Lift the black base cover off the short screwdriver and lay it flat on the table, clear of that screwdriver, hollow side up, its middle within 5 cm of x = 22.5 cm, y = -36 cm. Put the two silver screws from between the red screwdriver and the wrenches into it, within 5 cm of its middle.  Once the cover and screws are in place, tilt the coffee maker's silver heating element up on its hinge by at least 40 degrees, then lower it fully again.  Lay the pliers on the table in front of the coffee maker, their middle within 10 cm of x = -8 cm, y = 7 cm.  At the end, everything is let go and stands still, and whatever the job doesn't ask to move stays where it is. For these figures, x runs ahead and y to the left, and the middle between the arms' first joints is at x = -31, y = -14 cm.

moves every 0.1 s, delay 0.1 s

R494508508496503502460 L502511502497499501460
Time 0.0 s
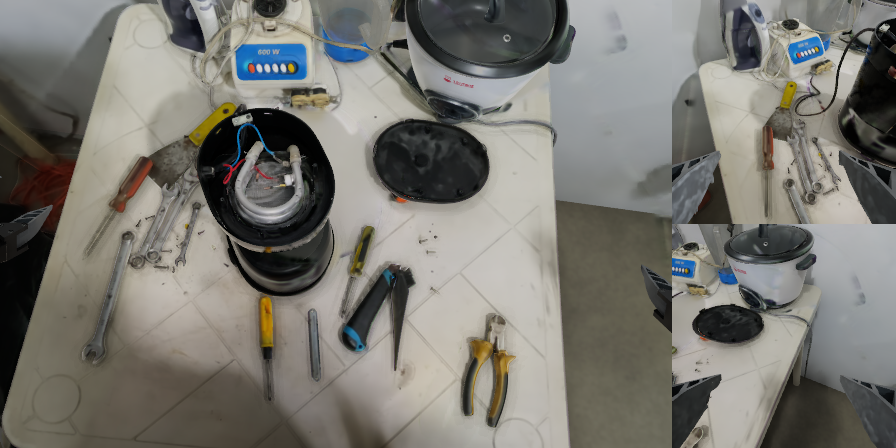C568 R597665305478557579597501526082e602587190 L402667328540561569586500449083e381622207

R488517517493506504460 L503521503495499502460
R479520523491507505460 L505527504494499503460
R478521523491507506474 L504528504493499503462
R477520524491506506486 L505528504493499502474
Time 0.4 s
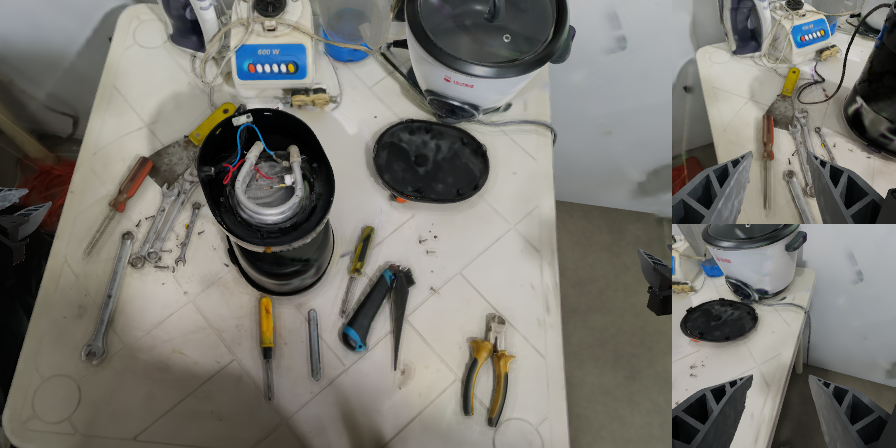C568 R594672311483564575598509515034e605589197 L403675329537566565587499451030e380622210

R479521524491506505500 L504527505493498503489
R479520525491506505500 L505527505493498503500
R479521524490507505500 L505527505493499502500
R479521524491507505500 L505527505493499502500
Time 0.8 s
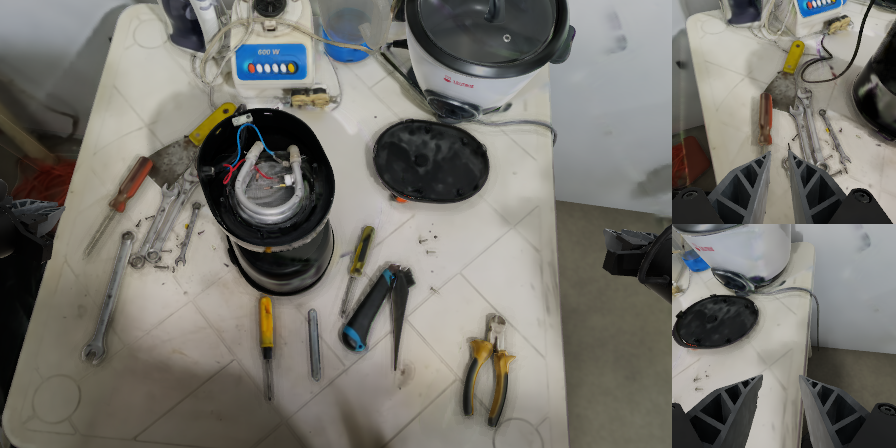C568 R587681321486573567598520499025e608593213 L405688331532575558589498454012e379624217

R478521524491506505500 L505527505493499503500
R479522523491506505500 L506526507494499503500
R479522524491507505500 L507526508493498503500
R480523524490507505500 L507524508492498503500
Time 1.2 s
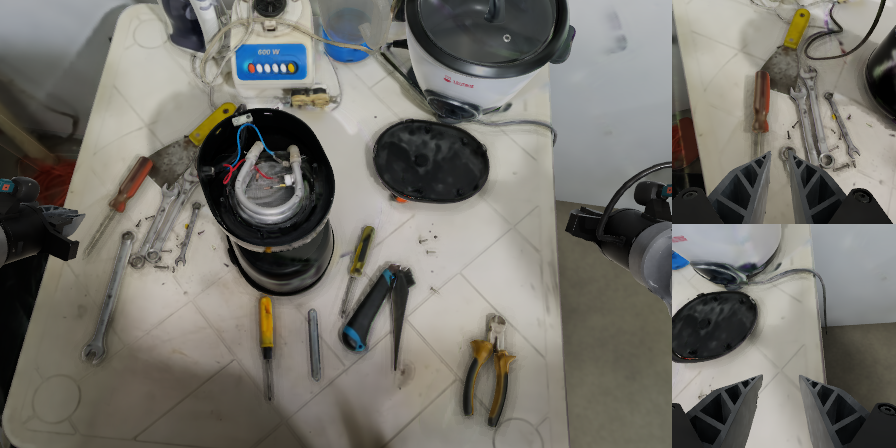C568 R581689329487579560595526487025e608596227 L407698332528581552590498456012e379626224

R479522523490506505500 L508522509492498503500
R479522523491507505500 L507520509490498504500
R479523523491507505500 L508518509488497505500e505508534
R479523523490507505500 L508515511487497506500e507507537
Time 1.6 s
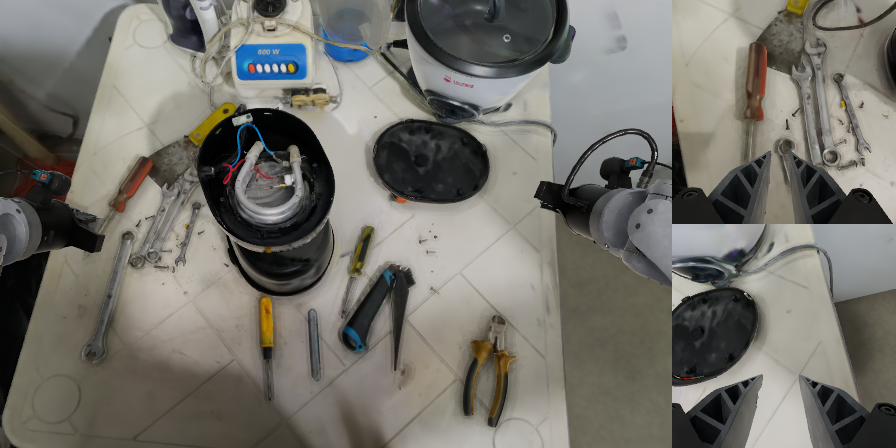C568 R574699340486586549590532470025e603600245 L410708335519590539592498460012e381631236

R480522523490507504500 L508514510487498506500
R486513515495503502500 L506507509493498503500
R487512513496503502500 L505507507494498503500
R489514512494505503500 L503510505492498504500
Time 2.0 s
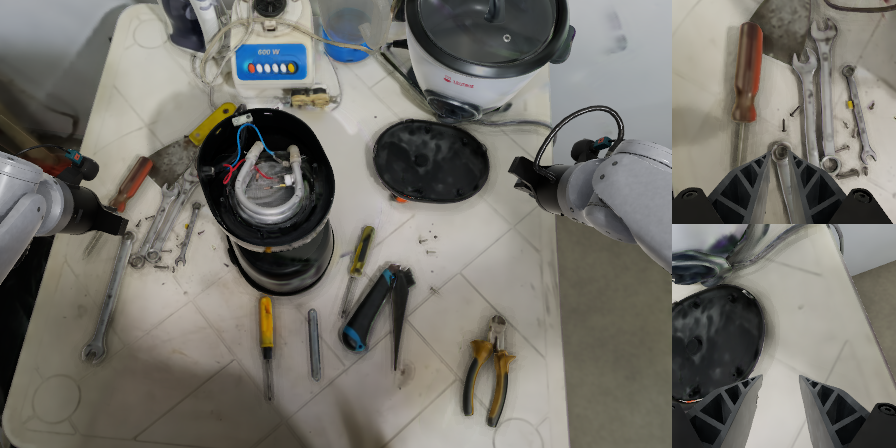C568 R569704346485589542586533460025e597604256 L413712337513595528593498463012e383631247

R487514514494504503500 L500509506492499505500
R491509509497502502500 L498504506496500503500
R493508507497502502500 L499502505497500503500
R493508506497503502500 L500504503496499502500
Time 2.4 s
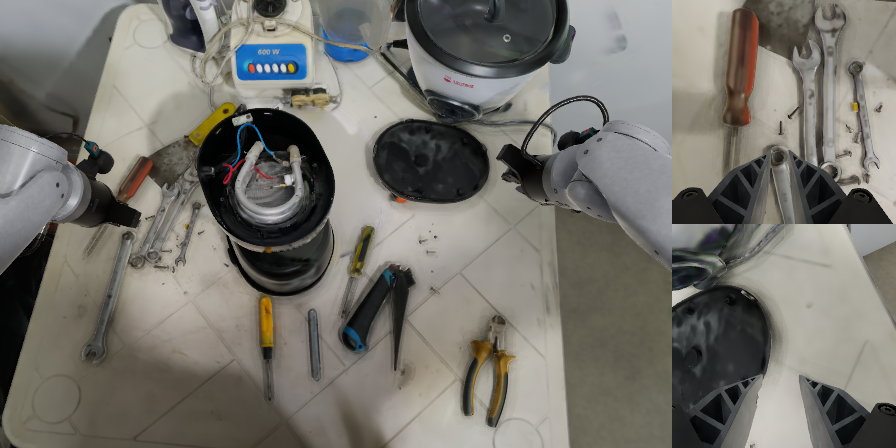C568 R566709350484591538582534454025e592607262 L414716338509598520594499465012e383626258

R493507507497502501500 L501504504496499502500
R494506505498501501500 L500503504497499502500
R495505504498501501500 L502503503497500502500
R495505503498502501500 L501503502497500501500
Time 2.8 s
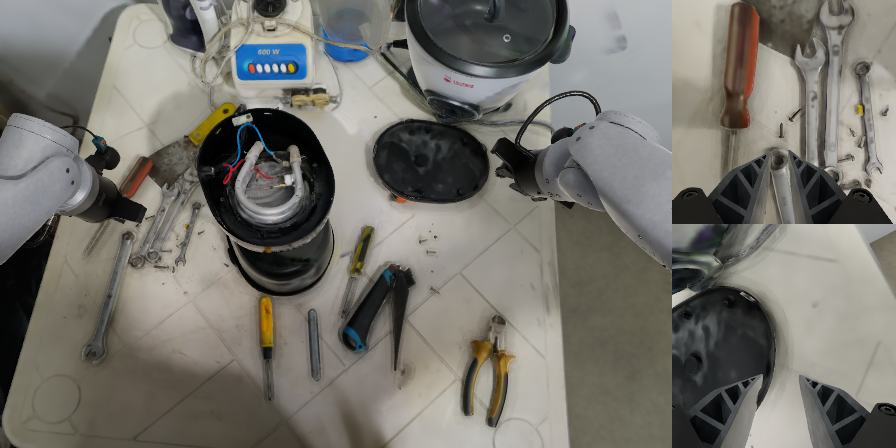C568 R565711353483592535580534450025e589609265 L415717339506599515594499466012e385623263

R496504503 L501502502498499501500
R496504503499501501500 L501502502498499501500
R496504503498501501500 L502503501
R497503502 L501502501
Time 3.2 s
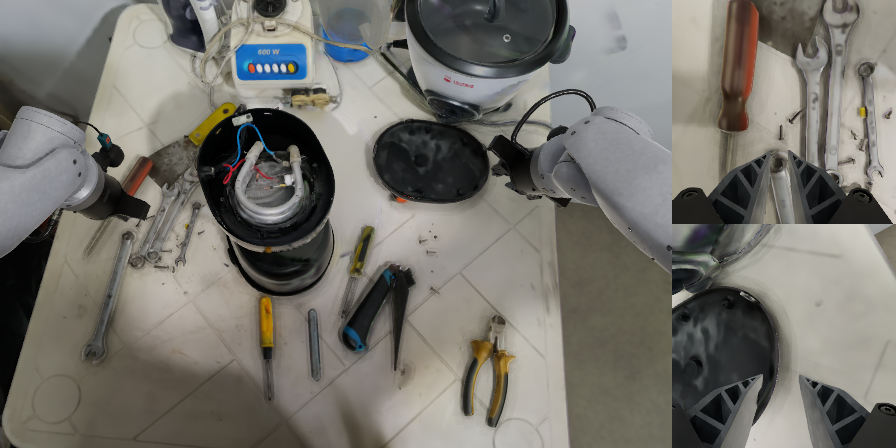C568 R563712354483593533578533448025e587610267 L415718340504599512594500467012e386621267

R498501501 Le501496505
Le501496505
L498499501
L498499501
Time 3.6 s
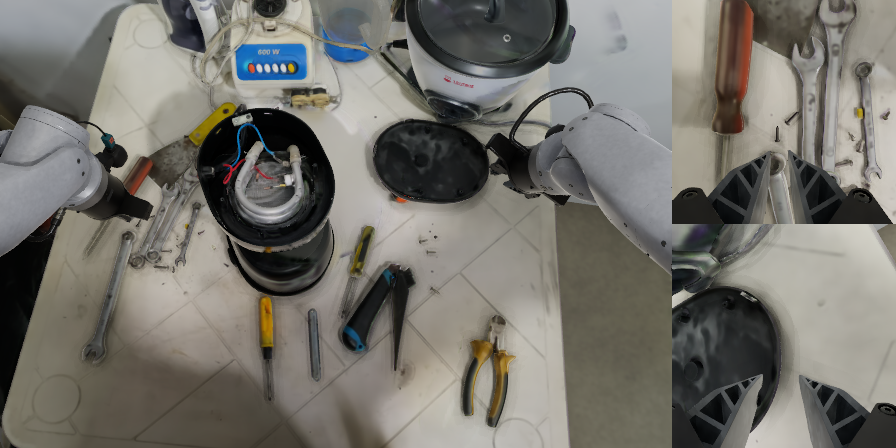C568 R563713355483593533578533448025e586611268 L416718340505599512594499467012e386621268

hold
hold
R497506501499500501500 L499508501499501501500
R496512503498501501500 L500515503499502501500
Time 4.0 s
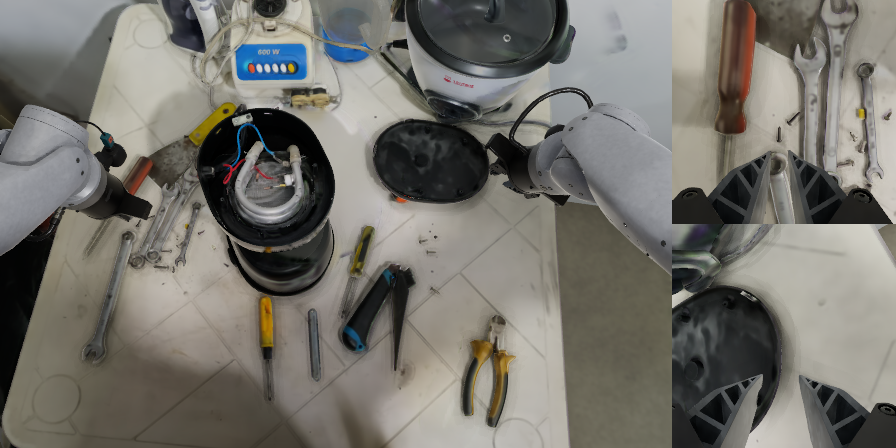C568 R563713355482593532578533447025e585611268 L415719340504599512594500467012e387621268

R494515504497501501500 L504520504499503500500
R493514504497500501500 L504520504
R493514504498500501500 L502516502e506498511
R494514504498500502500 L503511501e504495509
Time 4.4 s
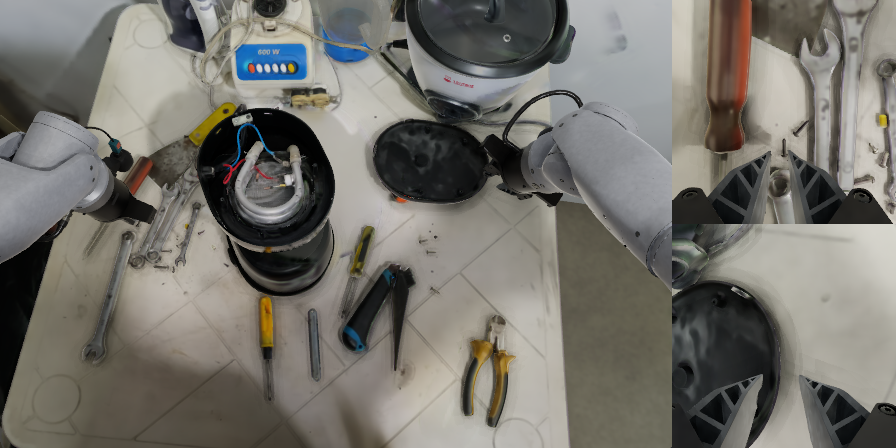C568 R561719356481594529577532445025e579615272 L416727341505599510594499465012e390623272

R495513503 L500506501
R496510503 L502504501
R497507502 L503503500
R498504501 L503502500
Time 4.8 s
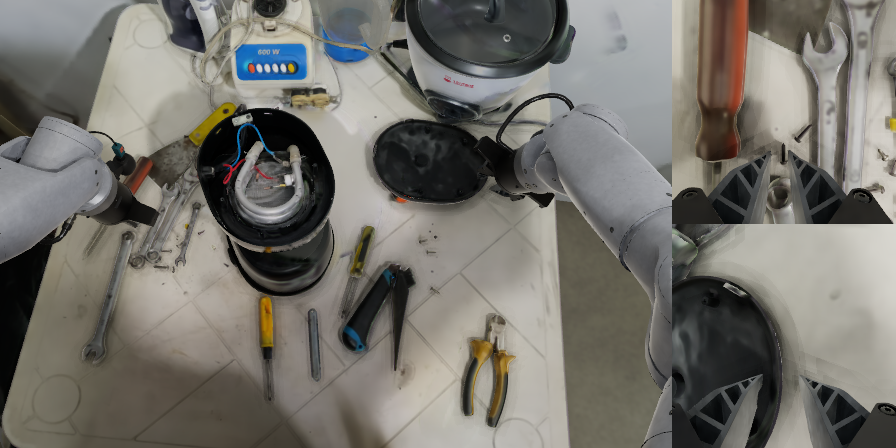C568 R560722357480594528577533445025e575618274 L415728342504599511594500465012e391622273

R499502500500500499476 L502502500500501499488
R499501500500500500476 L502501500500501499488e500495504
R499500500500500500488 Le500495504
R500500500500500500493
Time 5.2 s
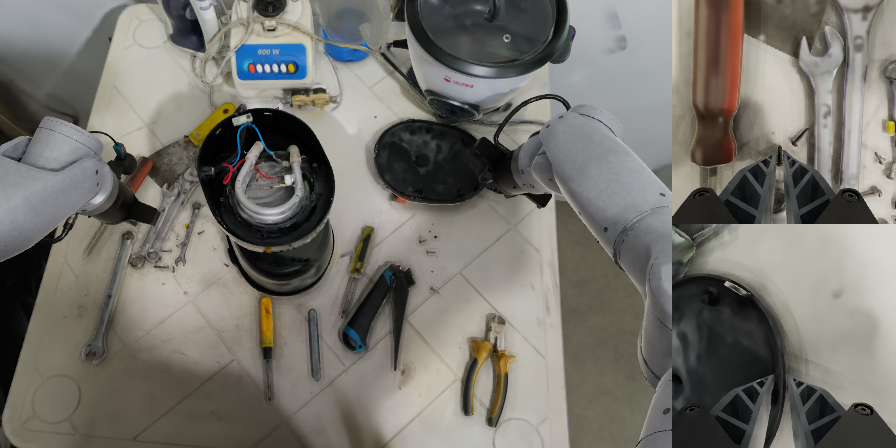C568 R560723357480594528577532445009e573619274 L416729342505599511593500464004e391621274

R500500500500500500493
R500500500500500500493
R500498498 L500498499
R501496495 L499495499
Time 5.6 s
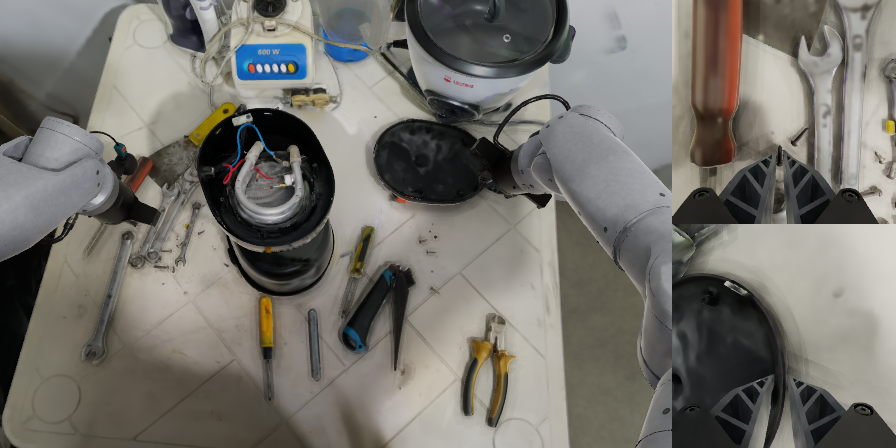C568 R559723357480594527577532445009e575619274 L416729342505599510593500464004e391621274

R502493492 L499488499
R503491492 L499483501
R502492496 L500486503
R503487498 L500482501e492484499
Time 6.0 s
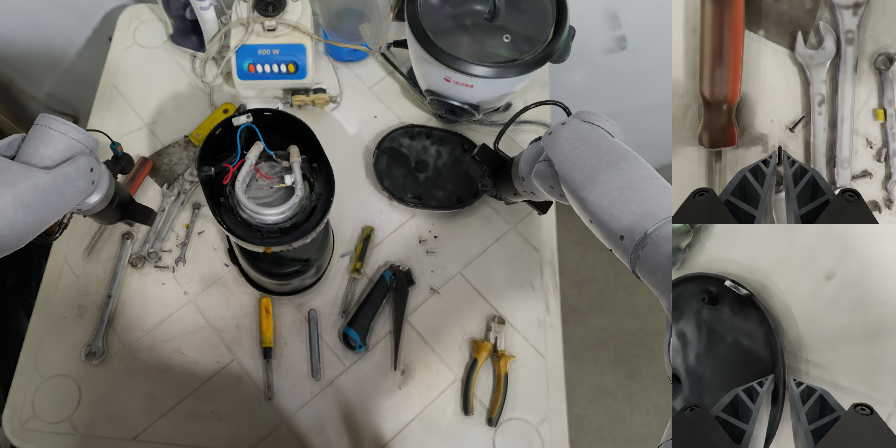C568 R559722353480594527577532445009e579616271 L415725341504599510593500464004e388618273

R502482499 L499475497e488479497
R502486501 L497481500
R502493503 L498492502
R501497502
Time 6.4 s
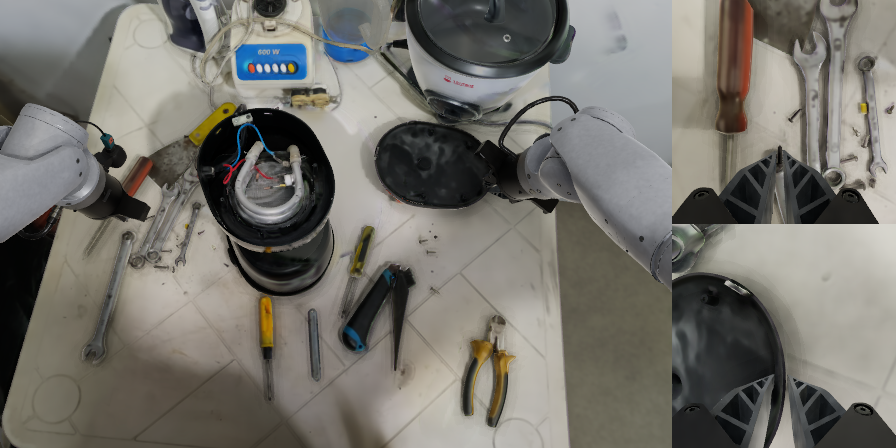C568 R560718353480594527577532445009e582614270 L415719340504599510593500464004e386614272

R501498502 L500498501
R501498502
R501498502
R501498502
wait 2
